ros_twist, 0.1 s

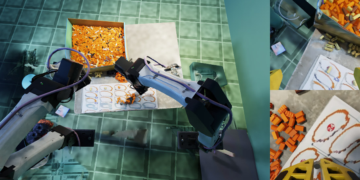R 261 -20 47, 11 -10 -99, -79 -62 -3, 7. L 247 286 130, 42 28 -86, 55 -83 0, 94. Camera 60 -4 725, 25 2 -97, 2 -100 -1

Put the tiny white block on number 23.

right_twist: {linear: {x: 0.017, y: 0.068, z: -0.012}, angular: {x: 0.00, y: 0.00, z: -0.03}}
right_gripper: {position: 0.002}
left_twist: {linear: {x: 0.000, y: 0.000, z: 0.000}, angular: {x: 0.00, y: 0.00, z: 0.00}}
left_gripper: {position: 0.094}
